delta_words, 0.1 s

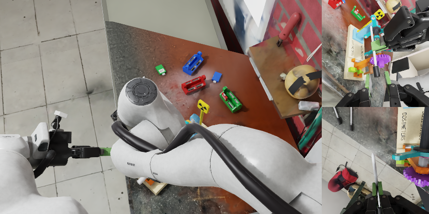R -97 995 500, -16 97 18, 75 24 -62, 5. L -159 997 447, 90 39 19, 43 -81 -40, 30. Camera 1208, 0 86 51, 100 0 0

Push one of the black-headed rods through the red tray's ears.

R right 0 close 5 L right 4 down 4 away 2 tipaway 0 close 1
